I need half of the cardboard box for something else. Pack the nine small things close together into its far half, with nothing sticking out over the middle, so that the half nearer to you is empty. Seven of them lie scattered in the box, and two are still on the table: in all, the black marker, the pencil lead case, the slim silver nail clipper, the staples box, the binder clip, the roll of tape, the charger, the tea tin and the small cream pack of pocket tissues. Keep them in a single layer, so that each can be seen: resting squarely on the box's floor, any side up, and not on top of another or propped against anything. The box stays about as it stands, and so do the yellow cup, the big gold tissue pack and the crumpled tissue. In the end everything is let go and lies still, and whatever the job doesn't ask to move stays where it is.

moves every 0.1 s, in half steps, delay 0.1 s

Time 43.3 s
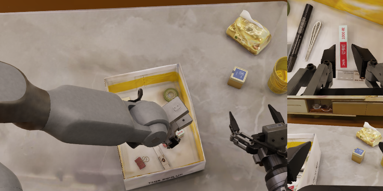C565 R562702336481525595598503519099e592680175 L519757331529594519556500417027e432627305

L499522506
L500518500500498500472
L498510500500498500472
L500502502500500500482
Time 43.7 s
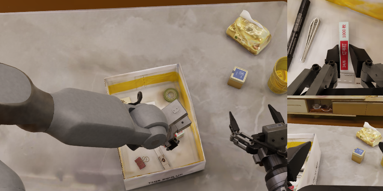C565 R562702336481525595598503519099e592680175 L519759331529594520556500417013e432628305

L500502500500500500488
L500502502500500500488
L500502502500500500488
L500490502
L500478502
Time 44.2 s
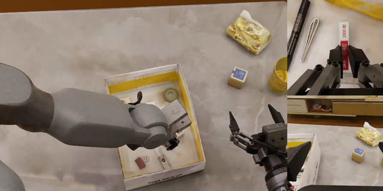C565 R562702336481525595598503519099e592680175 L519758331529594519556500417013e432627305

L500462500
L502452502
L504468500
L504486500
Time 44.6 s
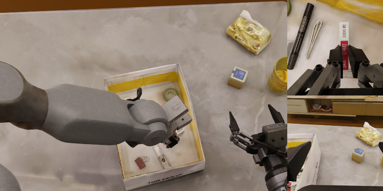C565 R562702336481525595598503519099e592680175 L519752332529594520556500417013e431624305

hold
hold
hold
hold
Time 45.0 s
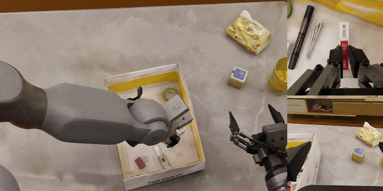C565 R562702336481525595598503519099e592680175 L519752331529594519556500417013e430623305

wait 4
L499486514502504500490
L497472530502510500490
L492476555502520500490
L486490575502524500490
L483500565502516502490
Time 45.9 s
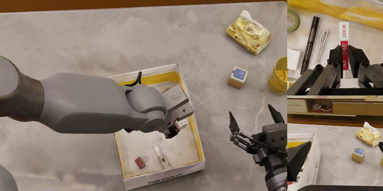C565 R562702336481525595598503519099e592680175 L519748341533593515543500410013e432618305

L485500565502516502490e529482509
L489502567500524502490e535488512
L487500569502518502490
L490516559504512500490
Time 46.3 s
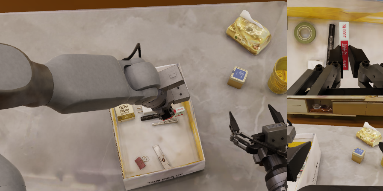C565 R562702336481525595598503519099e592680175 L518747352534593511530500405013e438617307

L498530542502512500490
L498534534500510502490
L497528530500508502490
L496516520e498530498
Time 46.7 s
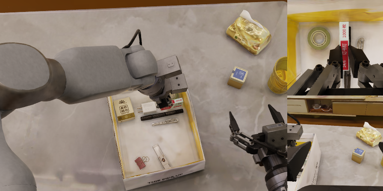C565 R562702336481525595598503519099e592680175 L518752358534594508523500403013e441621308

L495518510e486534495
L502520500
L502520500
L500518500
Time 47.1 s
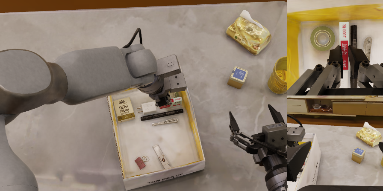C565 R562702336481525595598503519099e592680175 L517755358534594508523500403013e441625308

L500518500
L500520498e494526495
L500518498e492528495
L502512498500498498514
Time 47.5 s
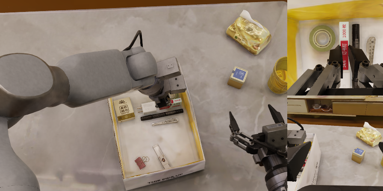C565 R562702336481525595598503519099e592680175 L518758358534594508523500403013e441628308

L498504502500498500507
L498502500500500500505
hold
hold
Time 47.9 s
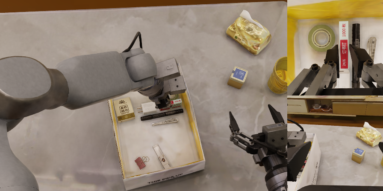C565 R562702336481525595598503519099e592680175 L518758359535593509523500403020e440629307

hold
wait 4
R483512494490496497460 L490474499
R465524488478494496460 L482446498
R457520489477492494460 L464434498502498500500
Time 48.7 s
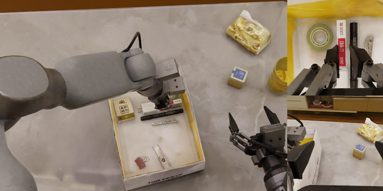C565 R558707334479536591598503522065e595681177 L514753358534593509524501403020e435625306

R457516491479492494465e540514538 L457440491500498498500
R457518489479492494477e544516545 L449450487498498498500
R468508495488494497487 L471470491
R470508495488496497500 L467474491500498500500
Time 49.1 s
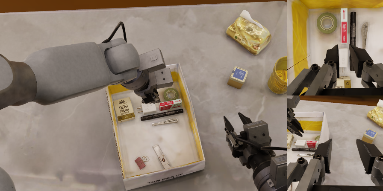C565 R551710332477547585597502525037e601683184 L507744358535593510526500403020e427618303

R465522490481494494500e548514559 L451470485500498498500
R455520491479492494500e651484630 L431462491
R470508495488492495500 L461476492500498500500
R471514491487490491500e604470617 L465480488500498500500
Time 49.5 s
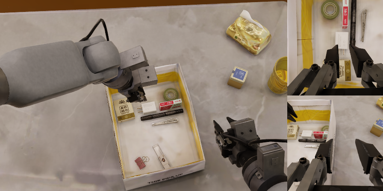C565 R545715330476560576596503528036e618682204 L496739355536593510527500404020e417612298

R461524486479494494500e597468649 L449476487500498498500
R461520492479490488500 L428468493502496498500
R470512495489492493500 L458480494
R472514495489492493500 L463482488500498500500
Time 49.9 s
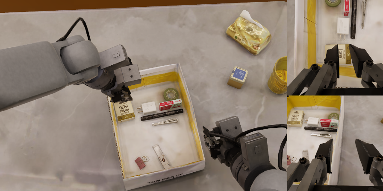C565 R539718328476569568595502532036e629678225 L486734355536592512530501404020e410609293

R467526489479494492500e516482616 L449478487500498498500
R460524494479492490500e506480633 L429474491
R476512500491494493500 L458484494
R476516496489494493500 L463484492500498498500
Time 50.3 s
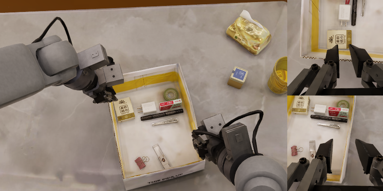C565 R532723326477579557594502535036e630676245 L475731353537592513531501405020e403606287

R469526489481494492500e479492586 L447478488500496498500
R458526494479492490500e469488605 L425476490500494500500
R478516502489496493500 L461484492
R474518499489496493500 L461484492500498498500
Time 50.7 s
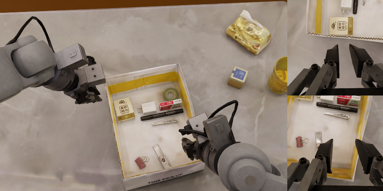C565 R526728324479586546592502538036e626674260 L465727351537592513533500406020e397603280

R469528489481494490500e463494571 L447480488
R457530491477492490500e455486588 L427476490502494498500
R479518504489496491500 L458484496e475500465
R478522500489496491500 L458484494
